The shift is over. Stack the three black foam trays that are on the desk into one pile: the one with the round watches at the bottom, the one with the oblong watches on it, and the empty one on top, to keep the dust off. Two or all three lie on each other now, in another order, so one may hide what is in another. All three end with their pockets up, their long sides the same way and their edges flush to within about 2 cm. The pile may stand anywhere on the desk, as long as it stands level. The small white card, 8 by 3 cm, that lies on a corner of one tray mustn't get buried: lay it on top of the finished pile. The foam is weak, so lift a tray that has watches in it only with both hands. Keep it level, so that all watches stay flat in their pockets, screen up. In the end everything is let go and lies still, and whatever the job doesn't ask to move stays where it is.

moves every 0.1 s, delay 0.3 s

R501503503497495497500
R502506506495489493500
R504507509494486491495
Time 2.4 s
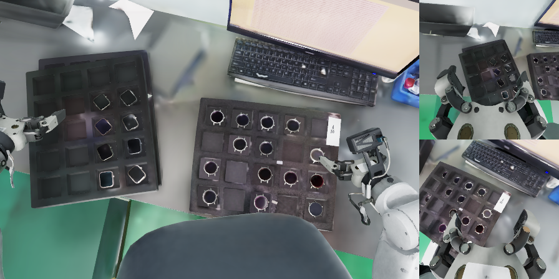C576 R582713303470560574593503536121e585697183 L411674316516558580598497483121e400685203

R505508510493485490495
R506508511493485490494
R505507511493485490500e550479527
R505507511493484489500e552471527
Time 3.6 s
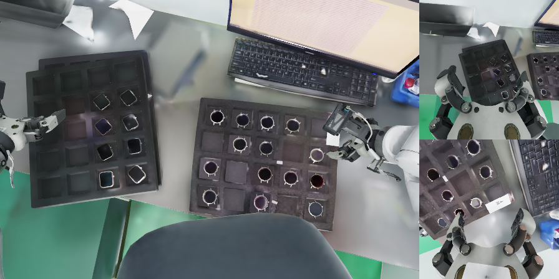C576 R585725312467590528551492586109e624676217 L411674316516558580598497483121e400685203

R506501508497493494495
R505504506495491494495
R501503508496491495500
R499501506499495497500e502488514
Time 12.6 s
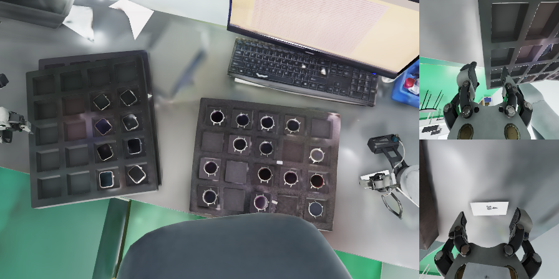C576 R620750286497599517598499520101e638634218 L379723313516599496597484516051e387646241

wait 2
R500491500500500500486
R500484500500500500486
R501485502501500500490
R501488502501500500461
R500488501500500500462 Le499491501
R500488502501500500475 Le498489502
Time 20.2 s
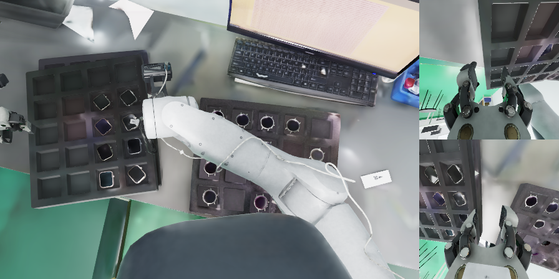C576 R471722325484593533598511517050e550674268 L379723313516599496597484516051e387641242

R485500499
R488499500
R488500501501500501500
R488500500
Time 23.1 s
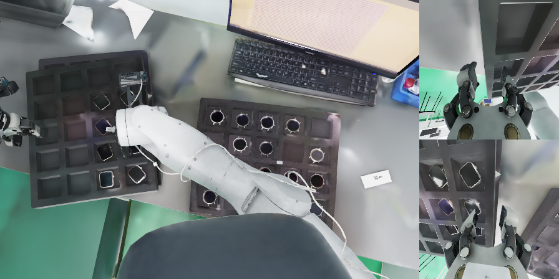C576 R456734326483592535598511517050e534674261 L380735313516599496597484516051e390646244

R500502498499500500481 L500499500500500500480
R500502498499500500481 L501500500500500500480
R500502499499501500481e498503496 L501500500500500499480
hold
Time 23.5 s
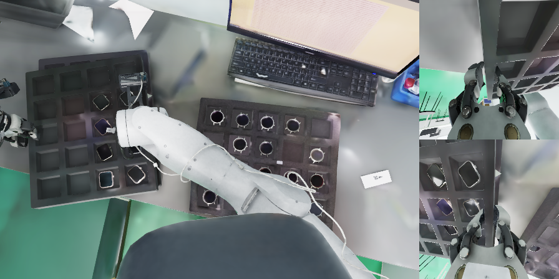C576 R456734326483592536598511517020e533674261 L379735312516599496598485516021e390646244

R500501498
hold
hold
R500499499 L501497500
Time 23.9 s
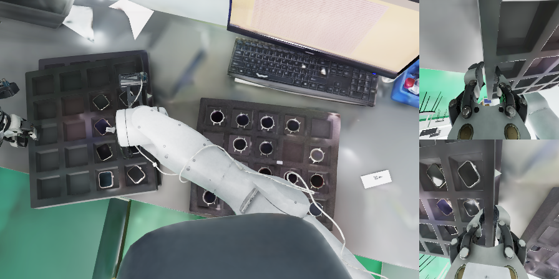C576 R456734326483592535598511516020e533674260 L379735312516599496597484516021e390646244

R500496499 L501495500
R500492499 L501491501
R500488501 L501488502
R500488503 L501489503
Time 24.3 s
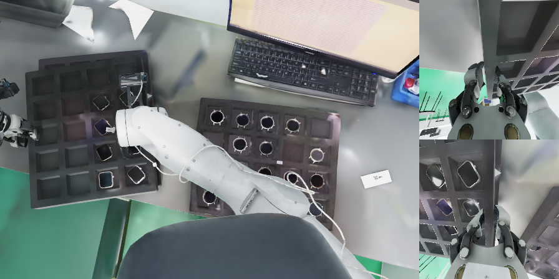C576 R456734325484592535598511516020e533674261 L379735312517599495597484516021e390645244

R500489503 L500491503
R500492503 L500495503
R499494504 L500497503
R499496503 L500498503e500495501
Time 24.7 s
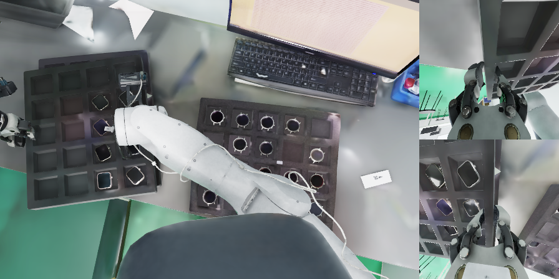C576 R457731324484593534598511515020e534674261 L380732311517598495597484516021e389644243

R499496503 L500498502
R499496503 L500498502
R499496503 L500498502
R499497502
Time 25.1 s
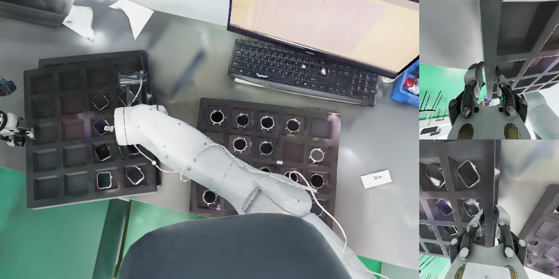C576 R457731324484593534598511516020e534674262 L380731312517598495597484516021e389643243

R499498501
R499498501
R499498501
R499498501
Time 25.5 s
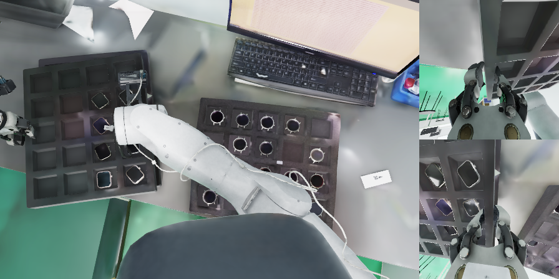C576 R457731325484593534598511516020e534674262 L380731312517598496597484516021e388642243

hold
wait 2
R507499502501497500490 L509501495500498500490
R515499503501494500490 L518501489500495500490
R523502504500493500490 L527501484500494500490
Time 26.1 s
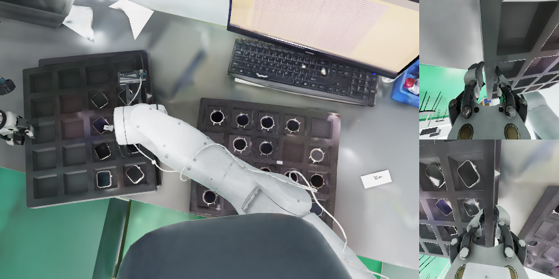C576 R457730325484592535598511516020e535674262 L380731312517598496597484516021e387642242

R527503504499493500490 L531501482500493500490
R528503504499492500490 L533500482500494499490
R527503504499492500490 L533500483500494499490
R527504503499493500490 L533500483500493499490
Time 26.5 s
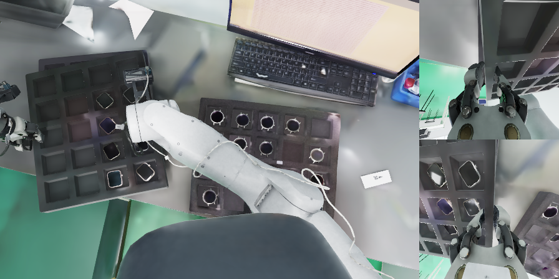C576 R464729327480592534596511526019e543676264 L388731307516599498595485527021e383640236

R526504503499493500490 L533500483500493499490
R526504503499493500490 L533500483499494499490
R526503503499493499490 L534500483500494499490
R525503503499493499490 L534500483500493499490
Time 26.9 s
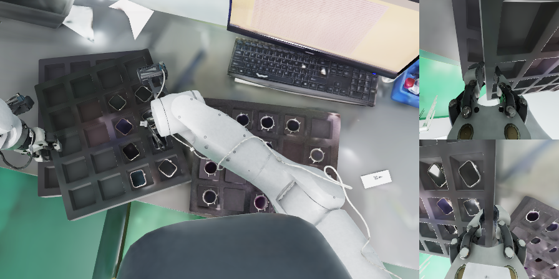C576 R472729330476592532593511536019e552678266 L399731302516599500592485536021e380639229

R524503502499493500490 L533500484500494499490
R524503503499493500490 L534499485500494499490
R524504502499493500490e525495504 L534500484500494499490
R524503502499493500490e525493504 L534500485500494499490
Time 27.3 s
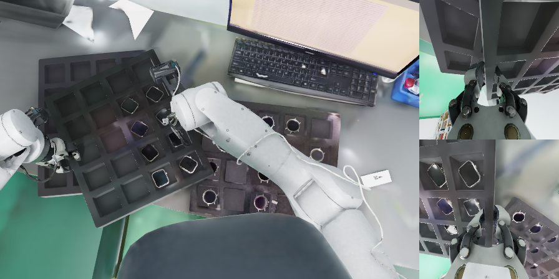C576 R482729332473592529587511548019e562679267 L414731295516599502587485548021e378639225

R524501503500493499490 L535499486500494499490
R523502503500493499490 L534499487501494499490
R522503502499493499490 L534499486501494499490
R522502502499493500490 L533497487500494500490
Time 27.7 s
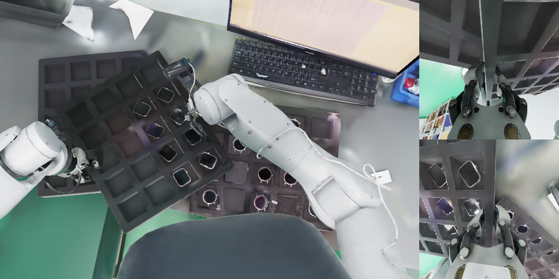C576 R491729334469592525581511557019e571678268 L427731289516599503581485557021e378639225

R522501503499494500490 L533497489501495500490
R521502502499494500490e519490503 L533498489501495500490
R521502502499493500490e519489503 L534499488501494500490
R522502503500493499490 L535498489501494500490
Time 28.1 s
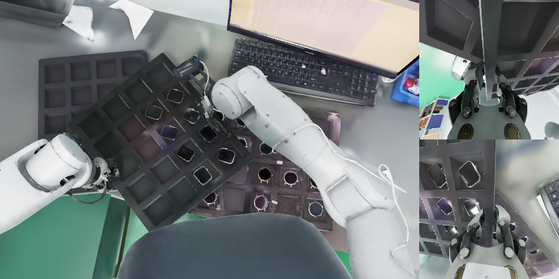C576 R499729335467592521574511566019e577676268 L441731283516599505573485566021e380636229

R521502502500494499490 L535499489501494499490e511500520
R521503501499494499490 L535500489501494499490e513497523
R521502501499494500490 L533498490501495500490
R521502501499494500490 L534498491501495500490
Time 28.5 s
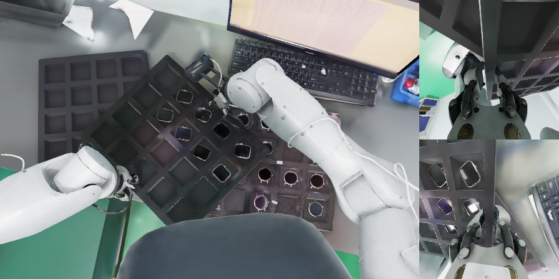C576 R506729336465592518567511574019e583673269 L454731278515599507566485574021e383637236

R521503501499493499490e514490501 L534499490501494499490
R520503500499494499490e514489502 L534499490501494499490
R521502501500494499490 L535499491501494500490e524506525
R521503501499494499490 L536499492501494500490e526508525
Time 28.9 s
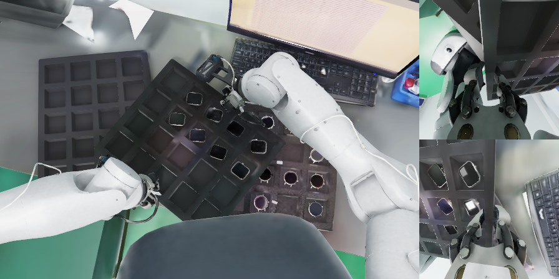C576 R513729337463592514558511581019e588672269 L467731274514599508558485580021e389638245

R520503500499494500490 L534499492501494500490
R520503500499494499490 L535499492501494499490
R520503500499494499490 L535500492501494499490
R520502500499494499490 L535500493501494499490
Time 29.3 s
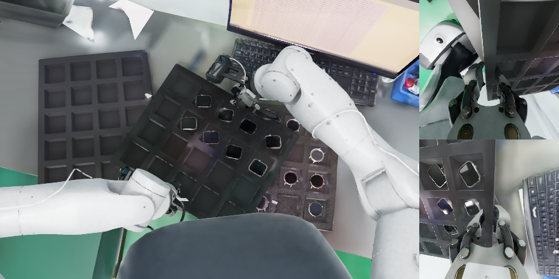C576 R519729338462592510549511586019e591669269 L481731270513599509549485586020e399642254

R521503499499494499490e511490500 L535500493501494499490
R521503499499494499490e511490500 L536499493501493500490
R521502499500494499490 L536499494501493500490
R520503499500495499490 L536500494501494499490
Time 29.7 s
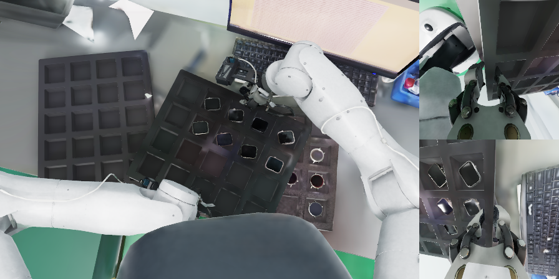C576 R526729338461592505539511591019e594667269 L495731266512599511540485590020e411647262

R520503498499495499490 L536500494500493499490e539501512
R520503498499494500490 L536499494500493499490e541496512
R520501499500494500490 L535499497502494500490
R519502499500495500490e508490500 L535500496502494500490
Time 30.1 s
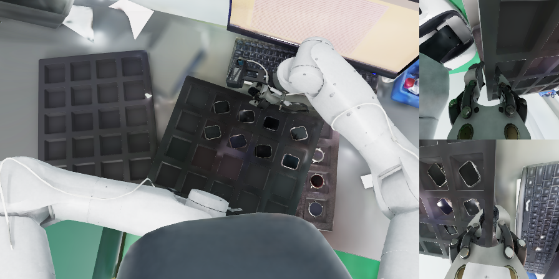C576 R532730337461592501529511595019e597664269 L509731262511599511530486594020e425652267

R519503498499495499490e507489501 L534500496501493499490
R514502499499497499490 L523499498501496499490e527488505
R512502499499498499490 L519499500501497499490e525482505
R512501500500498500490 L519500501502497500490
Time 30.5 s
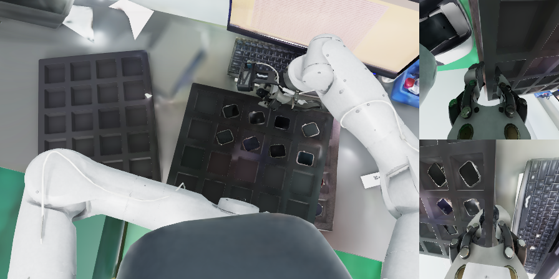C576 R537730337460592498521511597019e599662269 L520731260509599513522485596020e439652270

R513502499500498499490 L520500500501497500490
R511503499499498499490 L516500500501497499490
R508506499e502494501 L512503501e513493500
R507509500e502495501 L508506501e511492501
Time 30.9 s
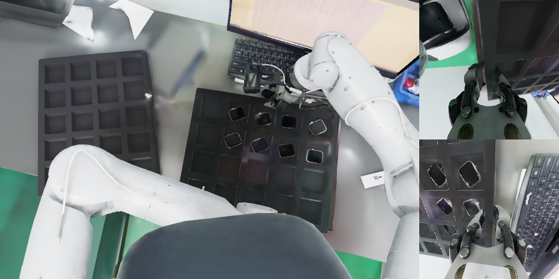C576 R541730336461592496515511598019e600660270 L529731259508599514517485597020e449649271

R506508500 L505506503501499500490
R506507500 L505505503
R506508499500500500490 L505505502
R505507499 L504504501
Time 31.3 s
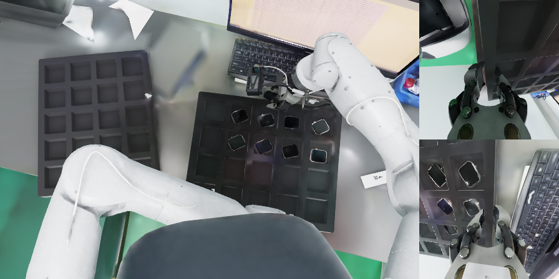C576 R542732336462592495513511599019e600659270 L532733258508599514514485598020e454648271

R504507499 L503504501
R504509499 L502506501
R504508499e501496501 L502505501
R505506498499501499531e501495501 L502502501500500500530
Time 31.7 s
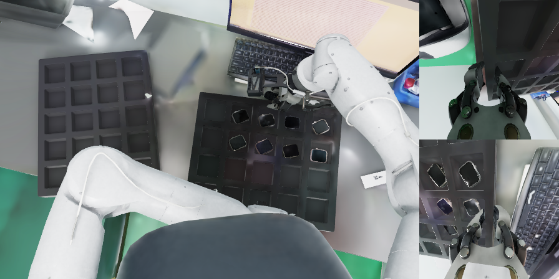C576 R542733336461592495512510599019e600659270 L533734259508599514514485598020e455649271

R505505498499501499531 L502501501500500500530
R505504498499501499525 L501501501501500500525
R505503499499501499507 L501501501501499500507
R505503499
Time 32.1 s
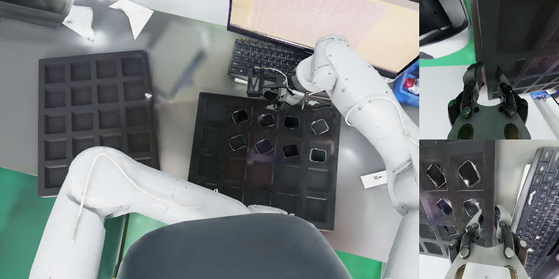C576 R542734336461592495512511599043e600659270 L533735259508599514514485598043e455649271

R505502500
R503501500
R502501500
hold
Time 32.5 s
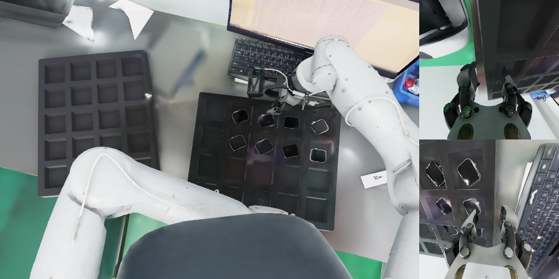C576 R543735336461592495513511599049e600659270 L533735259508599515513484598049e455649270

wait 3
R500488499 L500487500
R500476499 L500475500
R505466499501502500500 L497464504500502499500
R511463496501505499500 L491461508500504500500
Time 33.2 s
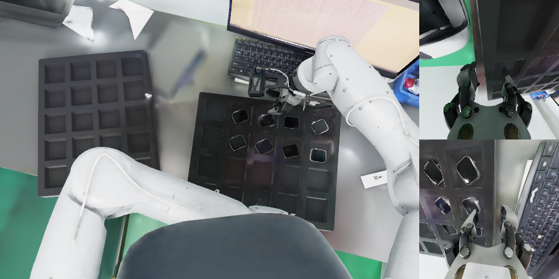C576 R543734336462592494513512598049e601658270 L533735259508599515513484598049e455649271

R520473490500508498506 L483471515501506500500
R525483485500510498506 L477483518501508501500
R529494481500511497508 L472492520501508502500
R530498480500512497505 L472496520501508501500
